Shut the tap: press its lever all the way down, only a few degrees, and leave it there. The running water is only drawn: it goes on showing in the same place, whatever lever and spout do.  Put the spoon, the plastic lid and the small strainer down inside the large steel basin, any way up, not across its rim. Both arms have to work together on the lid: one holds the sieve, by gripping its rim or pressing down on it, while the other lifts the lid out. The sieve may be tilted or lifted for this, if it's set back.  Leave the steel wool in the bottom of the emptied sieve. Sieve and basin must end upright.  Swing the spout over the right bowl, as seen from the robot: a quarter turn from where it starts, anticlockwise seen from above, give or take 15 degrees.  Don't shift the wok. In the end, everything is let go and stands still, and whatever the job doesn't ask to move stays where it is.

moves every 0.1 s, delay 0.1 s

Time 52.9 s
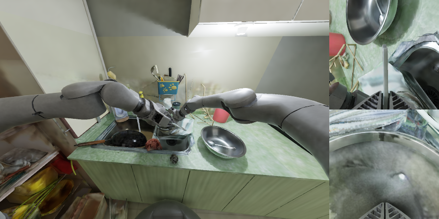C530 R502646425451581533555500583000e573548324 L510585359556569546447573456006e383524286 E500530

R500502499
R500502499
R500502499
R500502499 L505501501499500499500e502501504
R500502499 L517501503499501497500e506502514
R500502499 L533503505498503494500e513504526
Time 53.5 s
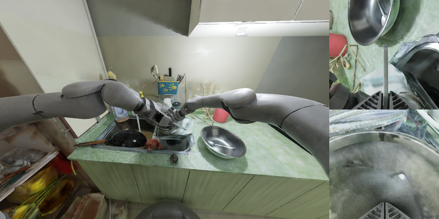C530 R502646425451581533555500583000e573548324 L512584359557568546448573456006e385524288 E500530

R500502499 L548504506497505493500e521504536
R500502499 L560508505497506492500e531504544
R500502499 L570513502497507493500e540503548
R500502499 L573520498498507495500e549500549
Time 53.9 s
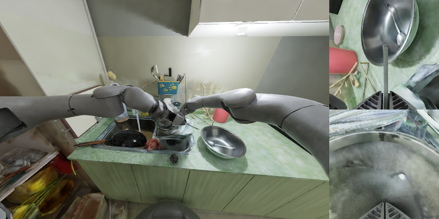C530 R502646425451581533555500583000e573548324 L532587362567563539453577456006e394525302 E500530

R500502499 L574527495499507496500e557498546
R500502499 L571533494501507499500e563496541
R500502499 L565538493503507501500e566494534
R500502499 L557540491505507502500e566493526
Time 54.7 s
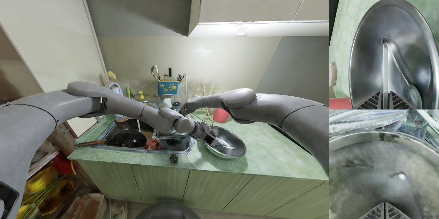C530 R502646425451581533555500583000e573548324 L578615358573561532447579470006e439522326 E500530

R500502499 L512512500504502502500e522497501
R500502499 L504506500e510499500
R500502499 L500504501
R500502499 L498504502
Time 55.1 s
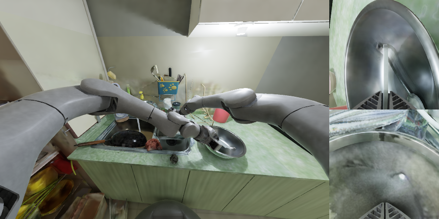C530 R502646425451581533555500583000e573548324 L583618358573560533445580476006e448521326 E500530

R500502499 L498504502
R500502499 L498504502
R500502499 L498504501
R500502499 L499503501
R500502499 L499502500
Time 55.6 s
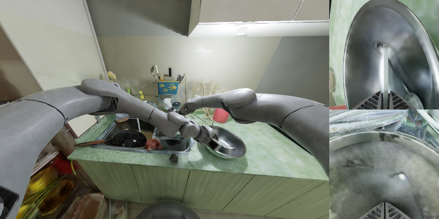C530 R502646425451581533555500583000e573548324 L583619358572561533444579476006e448521326 E500530

R500502499
R500502499 L500501500500500500515
R500502499 L500501500500500500515
R500502499 L500501500500500500509
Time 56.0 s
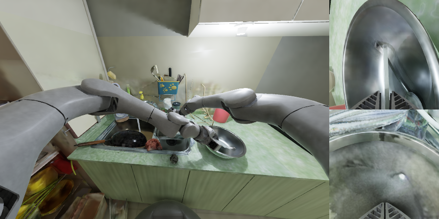C530 R502646425451581533555500583000e573548324 L582619358572561533444579476014e448521326 E500530

R500502499
R500502499
R500502499
R500502499 L485488494500500500540
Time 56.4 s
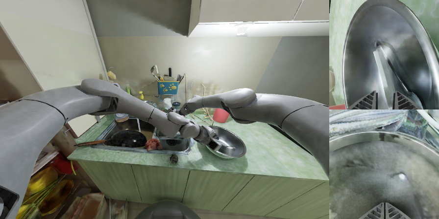C530 R502646425451581533555500583000e573548324 L582619358572561533444579476018e447520326 E500530

R500502499 L470476487500500500540
R501502499 L461470490499499503540
R501502499 L459470492498499505530
R500502500 L460467493498499505518
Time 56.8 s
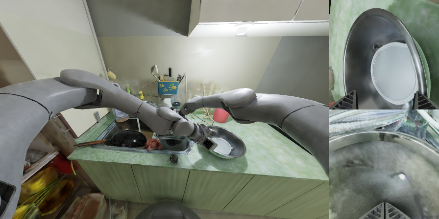C530 R502646425451581533555500583000e573548324 L571611352570564532442577474072e437512323 E500530

R500502500 L461466492498499505506
R501502499 L462466491498499505500
R501502499 L462466491499499505500
R501502499 L462466491499499505500
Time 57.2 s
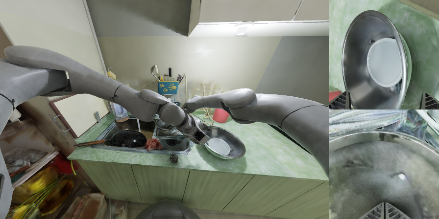C530 R502646425451581533555500583000e573548324 L554600348564571530436571470083e424500316 E500530

R501502499 L462466491498499505500
R501502499 L478477496
R501502499 L494489501
R501502499 L500497499
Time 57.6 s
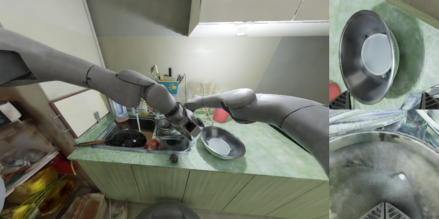C530 R502646425451581533555500583000e573548324 L542591345559575530433567468083e414492307 E500530

R501502499 L501499498
R501502499 L501499498
R501502499 L501499498
R501502499
R501502499
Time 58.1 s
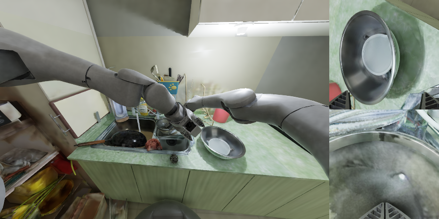C530 R502646425451581533555500583000e573548324 L542590345560575530433567468083e413492306 E500530

R501502499
R501502499
R501502499 L492508499499500502500e497505502
R501502499 L473530497498498507500e490519505
R501502499 L452553493496496512500e482535508
R501502499 L436566488493494516500e477546507
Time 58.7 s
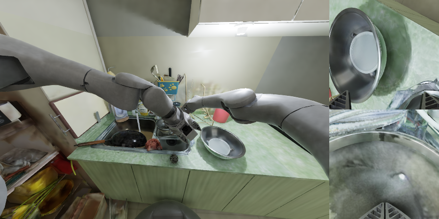C530 R502646425451581533555500583000e573548324 L535598344553579529428561466083e410496307 E500530

R501502499 L433565483492493516500e476549503
R501502499 L441555480492492513500e479543499
R501502499 L461536484494494507500e486529498
R501502499 L485515494497497502500e493513498
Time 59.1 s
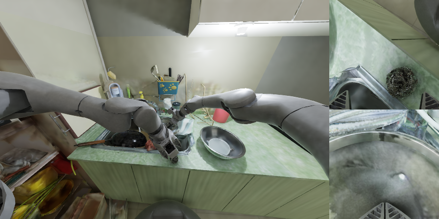C530 R502646425451581533555500583000e573548324 L510620337534591525421542455083e403512308 E500530

R501502499 L496505500
R501502499 L499502502
R501502499 L499501503
R501502499 L499501503
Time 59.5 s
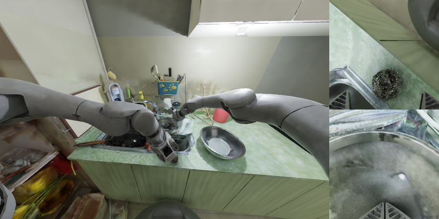C530 R502646425451581533555500583000e573548324 L508622335532592523421540453083e401515308 E500530

R501502499 L499501502
R501502499
R501502499
R501502499
R501481499
R501460499
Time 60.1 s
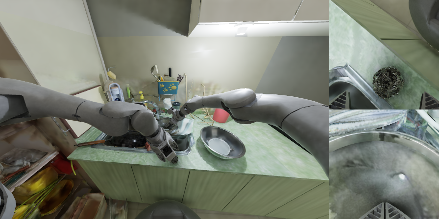C530 R502646424451581532555500583000e573546324 L508622336532592524421540453083e401515307 E500530

R497447497500501501500
R492445492499501501500
R481450495
R470454501
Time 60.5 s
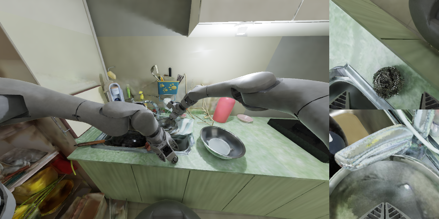C530 R500629421452582531555501583000e577534325 L508622336532592524421540453083e401515307 E500530

R460461503
R458464506
R472478503
R488491500
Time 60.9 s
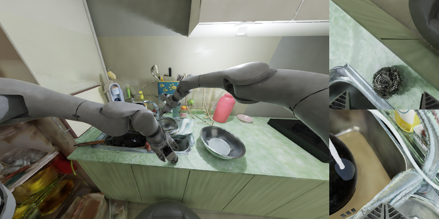C530 R487615422452582531556501583000e568529326 L508622336532592524421540453083e401515307 E500530

R497496500
R498496500
R498496500
R498496500
R498498500
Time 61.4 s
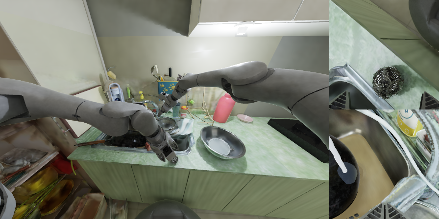C530 R486614422452582531555501583000e566528326 L508623336532592524421540453083e401515307 E500530

R498499500
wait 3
R500501500
R500502500
R500503501
R500504501
R500505500
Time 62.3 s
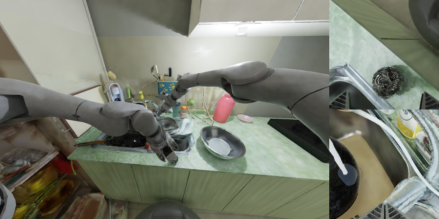C530 R485613422452582531556501583000e566528326 L508623336532592524421540453083e401515307 E500530

R500506499
R500506500
R500506500
R500506501
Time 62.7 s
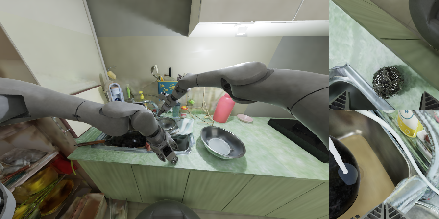C530 R485614422452582531556502583000e566528326 L508623336532592524421540453083e401515307 E500530

R500506501
R500506501
R501506501
R501506501
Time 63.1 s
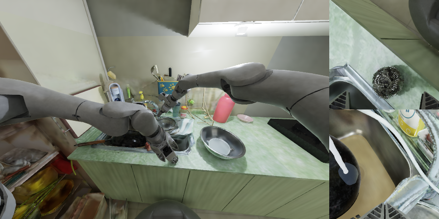C530 R485615422451582531556502583000e566529326 L508623336532592524421540453083e401515307 E500530

R501506501
R501507502
R501507502
R501507501
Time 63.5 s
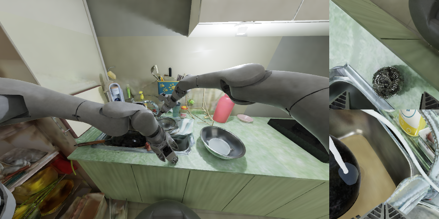C530 R484616422451582531556502583000e566530326 L508623336532592524421540453083e401515307 E500530

R502507502
R502507502
R502507501
R502507501501500499500
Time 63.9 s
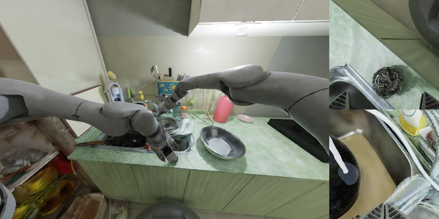C530 R484617422451582531556502583000e566530326 L508623336532592524421540453083e401515307 E500530

R502507502
R502507501
R502507501
R502507502
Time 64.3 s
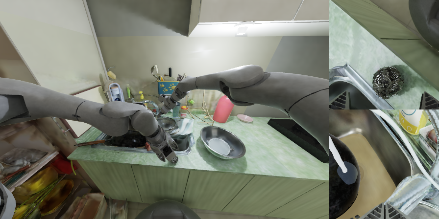C530 R484618422451582531556502583000e566531326 L508623336532592524421540453083e401515307 E500530

R502507502
R502507501
R502507501
R503507502
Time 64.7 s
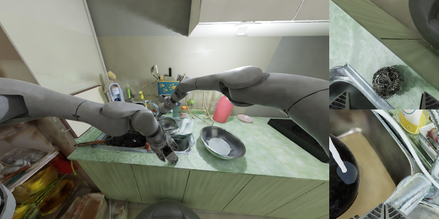C530 R484619422451581531556502583000e566531326 L508623336532592524421540453083e401515307 E500530

R503507502
R503508501
R500500500500500500500
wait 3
R508483493500500499526
R515464487500499499526
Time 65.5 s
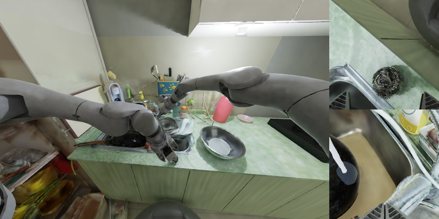C530 R484618421451582531556502583005e567530326 L508623336532592524421540453083e401515307 E500530

R522457480499497498517
R525462474498496496500
R526466469498495495500
R527467469498495495500
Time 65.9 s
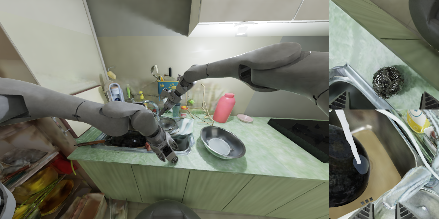C530 R492604411453584526551502586025e577516323 L508623336532592524421540453083e401515307 E500530

R528467469498494494500
R528467469498494494500
R527467469498495495500
R527467469499495495500
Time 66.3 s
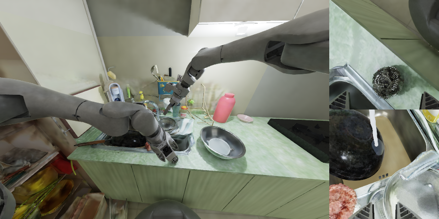C530 R502591396457588519544503590025e584503317 L508623336532592524421540453083e401515307 E500530

R517480483500497496500
R507492497
R503501501
R503502501
